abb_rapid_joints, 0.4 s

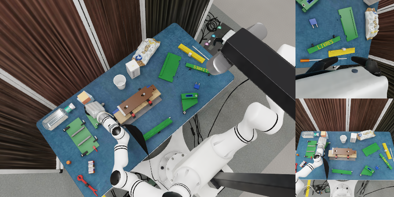R joints 27 -50 -21 -86 -76 93 17, 377 -464 278, 44 28 -86, 86 16 49, 28, tips -10 75 129, -8 126 135, -15 88 81, -33 87 76, -52 92 73. L joints -49 -114 -65 -52 16 35 -239, 570 237 36, 1 17 -98, 100 -5 0, 97, tips -8 42 137, -9 155 146, 6 89 89, 23 90 84, 42 97 82. Camera 139 207 1201, 26 -21 -94, -64 -77 0
T_ROB_R: MoveAbsJ [27.4,-49.7,-21.3,-86.5,-75.9,93.1,16.7], vmax, fine, tool0;
T_ROB_R: g_MoveTo 28.2;
T_ROB_R: Set_thumb [-9.5,74.5,129.0];
T_ROB_R: Set_index [-8.5,125.6,135.0];
T_ROB_R: Set_middle [-15.0,88.0,80.7];
T_ROB_R: Set_ring [-32.9,87.4,75.9];
T_ROB_R: Set_little [-51.9,92.2,72.7];
T_ROB_L: MoveAbsJ [-49.4,-113.8,-64.5,-51.7,16.3,35.4,-238.6], vmax, fine, tool0;
T_ROB_L: g_MoveTo 96.8;
T_ROB_L: Set_thumb [-7.9,42.4,137.5];
T_ROB_L: Set_index [-8.9,154.5,146.4];
T_ROB_L: Set_middle [5.6,89.0,88.8];
T_ROB_L: Set_ring [23.4,90.3,84.2];
T_ROB_L: Set_little [41.9,97.1,81.7];

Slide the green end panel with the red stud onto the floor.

T_ROB_R: g_MoveTo 32.5;
T_ROB_R: Set_thumb [-9.5,75.1,128.9];
T_ROB_R: Set_index [-8.5,125.3,134.9];
T_ROB_L: MoveAbsJ [-49.8,-114.6,-64.3,-49.4,18.2,33.9,-240.5], vmax, fine, tool0;
T_ROB_L: g_MoveTo 103.0;
T_ROB_L: Set_thumb [-7.9,42.7,137.6];
T_ROB_L: Set_index [-8.9,154.4,146.4];
